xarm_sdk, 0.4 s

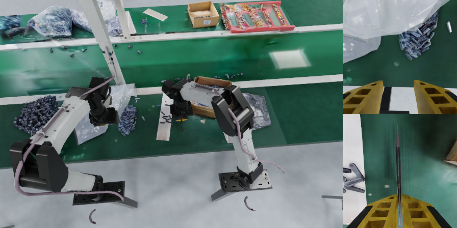R 315 -68 31, -2 -1 -100, 0 -100 1, 3. L 269 254 138, 12 1 -99, 6 -100 0, 39. Camera -122 -8 871, 49 -1 -87, -7 -100 -3
right.set_servo_cartesian([315.4, -67.6, 30.5, 179.3, 1.0, 0.1])
right.set_gripper_position(32)
left.set_servo_cartesian([268.9, 253.6, 138.2, 180.0, -6.9, 3.3])
left.set_gripper_position(352)

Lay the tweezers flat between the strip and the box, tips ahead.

right.set_servo_cartesian([314.8, -68.6, 16.5, 179.6, 1.2, 0.0])
right.set_gripper_position(0)
left.set_servo_cartesian([269.1, 253.5, 138.3, 179.9, -6.9, 3.3])
